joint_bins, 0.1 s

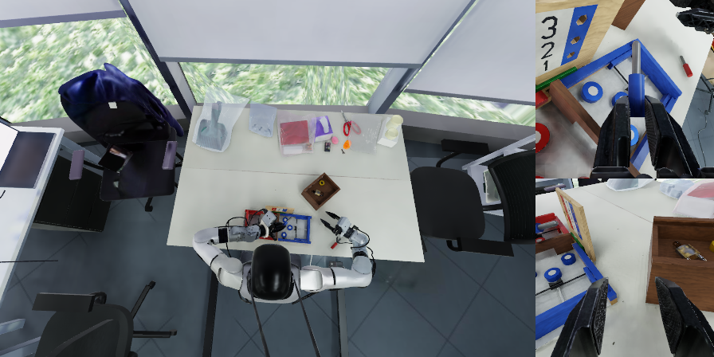R joints -15 -85 58 20 92 -46 63, 251 -242 93, 59 78 -23, 79 -61 -2, 38. L joints -54 58 -71 -37 -98 13 22, 203 -50 80, 30 -83 -48, -68 -53 50, 12. Camera 70 26 1122, 32 0 -95, 5 -100 1

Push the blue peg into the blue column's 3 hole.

128 128 128 128 128 128 128 118 138 128 129 126 128 118 128 0
